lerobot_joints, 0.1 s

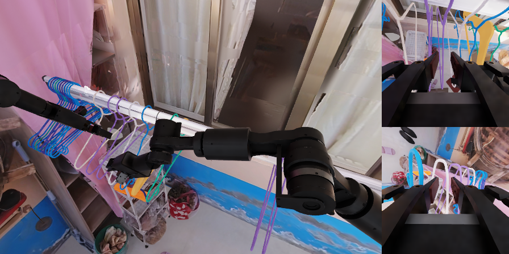R joints -128 -113 128 -49 153 33 -77, 530 287 1399, 49 50 -71, 16 75 64, 28. L joints -10 21 -18 -81 -112 73 -6, 619 309 1504, 32 -47 -82, -61 -77 21, 27. Camera -6 88 2086, 72 -11 -68, -15 -99 0
{"right_j1.pos": -128.3, "right_j2.pos": -112.7, "right_j3.pos": 127.8, "right_j4.pos": -48.7, "right_j5.pos": 152.8, "right_j6.pos": 32.6, "right_j7.pos": -77.5, "right_grip.pos": 33, "left_j1.pos": -10.1, "left_j2.pos": 20.9, "left_j3.pos": -17.7, "left_j4.pos": -80.6, "left_j5.pos": -112.4, "left_j6.pos": 73.4, "left_j7.pos": -6.3, "left_grip.pos": 32}

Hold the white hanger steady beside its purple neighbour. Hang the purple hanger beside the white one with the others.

{"right_j1.pos": -127.8, "right_j2.pos": -112.9, "right_j3.pos": 127.4, "right_j4.pos": -50.0, "right_j5.pos": 152.3, "right_j6.pos": 31.3, "right_j7.pos": -76.3, "right_grip.pos": 32, "left_j1.pos": -15.4, "left_j2.pos": 22.9, "left_j3.pos": -7.6, "left_j4.pos": -85.2, "left_j5.pos": -106.9, "left_j6.pos": 69.5, "left_j7.pos": -12.4, "left_grip.pos": 33}
